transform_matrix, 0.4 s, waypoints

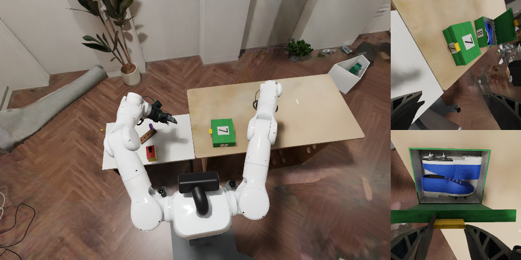R 516 -485 211, -8 -28 -96, 96 -28 1, 36. L 506 119 258, -9 -71 -70, -40 -62 68, 79. Camera -127 11 1316, 48 -2 -88, -8 -100 -2
right matrix: 0.272 0.959 -0.076 0.516 0.918 -0.282 -0.280 -0.485 -0.290 0.006 -0.957 0.211; gripper: 0.036
left matrix: 0.912 -0.399 -0.093 0.506 -0.343 -0.619 -0.707 0.119 0.225 0.677 -0.701 0.258; gripper: 0.079

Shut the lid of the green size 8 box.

right matrix: 0.277 0.959 -0.060 0.529 0.933 -0.284 -0.223 -0.435 -0.231 0.006 -0.973 0.176; gripper: 0.033
left matrix: 0.912 -0.400 -0.093 0.506 -0.343 -0.619 -0.706 0.120 0.224 0.676 -0.702 0.258
